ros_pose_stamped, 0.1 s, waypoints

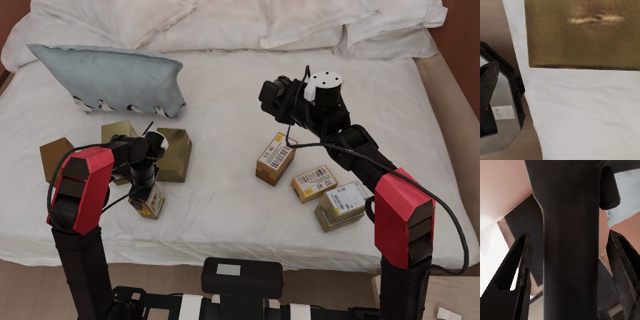R 507 -48 430, 81 51 -27, -50 37 -79, 44. L 330 321 159, 1 23 -97, 99 -12 -2, 100. Camera 3 -6 919, 52 6 -85, 8 -100 -2
right_pose: {position: {x: 0.5069, y: -0.0479, z: 0.4305}, orientation: {x: -0.550, y: 0.578, z: -0.117, w: 0.591}}
right_gripper: {position: 0.0441}
left_pose: {position: {x: 0.3297, y: 0.3208, z: 0.1590}, orientation: {x: -0.743, y: -0.659, z: -0.082, w: 0.086}}
left_gripper: {position: 0.0998}

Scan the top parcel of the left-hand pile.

right_pose: {position: {x: 0.5067, y: -0.0480, z: 0.4298}, orientation: {x: -0.556, y: 0.573, z: -0.119, w: 0.590}}
right_gripper: {position: 0.0000}
left_pose: {position: {x: 0.3299, y: 0.3046, z: 0.1705}, orientation: {x: -0.754, y: -0.628, z: -0.132, w: 0.137}}
left_gripper: {position: 0.1009}
